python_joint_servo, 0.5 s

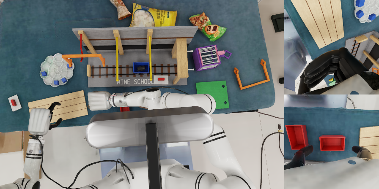R joints 95 -103 7 -61 -104 24 3, 328 176 73, 0 1 -100, -2 100 1, 88, tips -2 79 137, -11 157 146, -18 70 92, -34 75 80, -51 77 69. L joints -9 -71 7 -88 92 88 4, 299 354 141, 30 -51 -81, 91 -10 40, 60, tips 1 88 129, 16 140 147, 20 69 88, 37 74 78, 53 78 69. Camera 193 3 1127, 15 -1 -99, -10 -100 0
right.servo_j([1.651, -1.801, 0.117, -1.060, -1.812, 0.420, 0.052])
right.gripper.move(0.088)
right.move_thumb(-0.002, 0.079, 0.137)
right.move_index(-0.011, 0.157, 0.146)
right.move_middle(-0.018, 0.070, 0.092)
right.move_ring(-0.034, 0.075, 0.080)
right.move_little(-0.051, 0.077, 0.069)
left.servo_j([-0.158, -1.242, 0.118, -1.542, 1.597, 1.532, 0.077])
left.gripper.move(0.060)
left.move_thumb(0.001, 0.088, 0.129)
left.move_index(0.016, 0.140, 0.147)
left.move_middle(0.020, 0.069, 0.088)
left.move_ring(0.037, 0.074, 0.078)
left.move_little(0.053, 0.078, 0.069)

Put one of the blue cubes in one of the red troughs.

right.servo_j([1.514, -1.734, 0.132, -1.172, -1.791, 0.464, -0.055])
right.gripper.move(0.094)
right.move_thumb(-0.002, 0.080, 0.137)
left.servo_j([-0.199, -1.262, 0.063, -1.628, 1.444, 1.447, 0.201])
left.move_index(0.016, 0.139, 0.147)
